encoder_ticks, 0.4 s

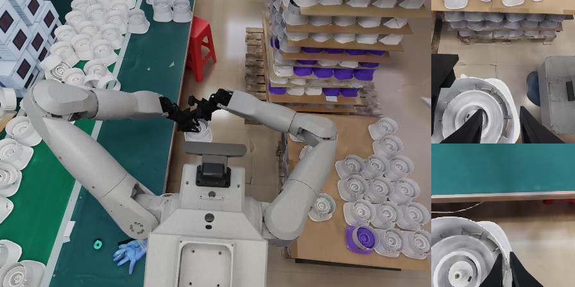R joints -84 -32 92 98 -60 -40 31, 564 116 416, 2 65 -76, 100 -3 0, 7. L joints -37 142 19 -120 85 -2 31, 468 98 461, 0 -65 -76, -100 1 -1, 36. Camera -187 -15 1496, 49 2 -87, 5 -100 1
1094,1679,3100,3158,1364,1593,2399,7,1631,3660,2264,680,3010,2028,2396,36

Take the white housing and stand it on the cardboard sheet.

1115,1587,3097,3218,1348,1587,2351,0,1708,3609,2198,687,2980,2029,2480,36
